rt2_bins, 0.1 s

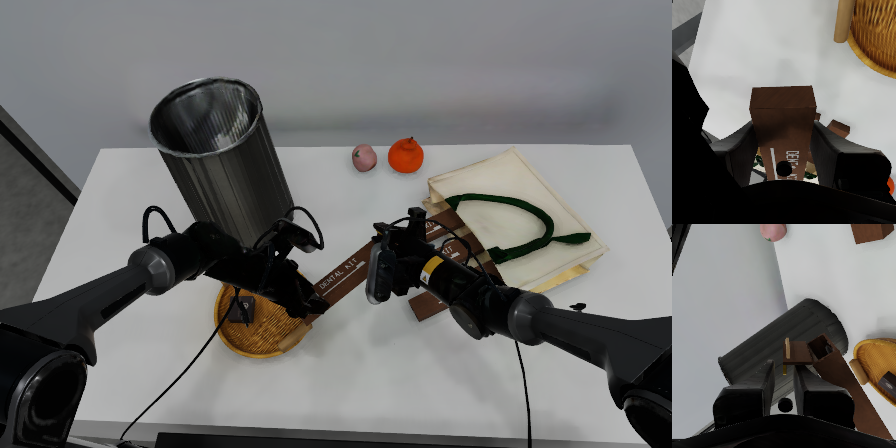R 370 6 228, 71 58 -39, -57 16 -80, 16. L 272 114 187, 6 -57 -82, 73 59 -35, 44. Camera -9 7 851, 54 10 -84, 7 -99 -8

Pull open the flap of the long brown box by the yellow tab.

0 122 123 131 129 129 127 211 128 128 128 128 128 128 150
